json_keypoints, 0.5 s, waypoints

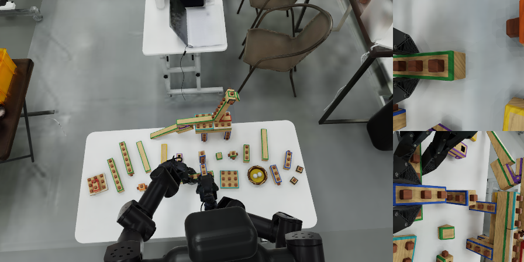R 443 -16 65, 78 3 -62, 8 -100 4, 31. L 457 35 19, 4 -50 -87, 100 9 -1, 31. Camera 7 38 1464, 45 -2 -89, -7 -100 -1
{"right": {"points": [349.5, -20.4, 139.7, 441.5, 9.2, 64.0, 445.4, -41.9, 66.2]}, "left": {"points": [451.9, 94.5, 123.4, 482.3, 37.2, 19.2, 431.1, 32.7, 19.4]}}

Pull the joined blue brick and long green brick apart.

{"right": {"points": [347.1, -29.3, 136.2, 443.0, -8.1, 66.5, 445.7, -27.9, 67.1]}, "left": {"points": [443.2, 97.1, 115.5, 455.8, 39.8, 10.3, 435.9, 38.0, 10.8]}}
